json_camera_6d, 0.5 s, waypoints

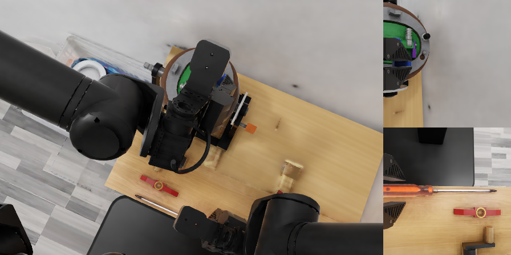R 47 242 803, -21 20 96, 40 -88 27, 35. L 58 -93 667, 27 -40 88, 90 44 -8, 9. Camera 884, 0 -23 -97
{"right": {"position": [0.047, 0.242, 0.803], "rotation": [-0.893, -0.438, -0.108, 0.397, -0.877, 0.269], "gripper": 0.035}, "left": {"position": [0.058, -0.093, 0.667], "rotation": [0.353, -0.807, -0.473, 0.896, 0.437, -0.078], "gripper": 0.009}}

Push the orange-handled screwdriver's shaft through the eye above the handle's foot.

{"right": {"position": [0.042, 0.244, 0.819], "rotation": [-0.897, -0.435, -0.075, 0.403, -0.876, 0.267], "gripper": 0.036}, "left": {"position": [0.058, -0.093, 0.667], "rotation": [0.353, -0.807, -0.472, 0.896, 0.438, -0.078], "gripper": 0.000}}
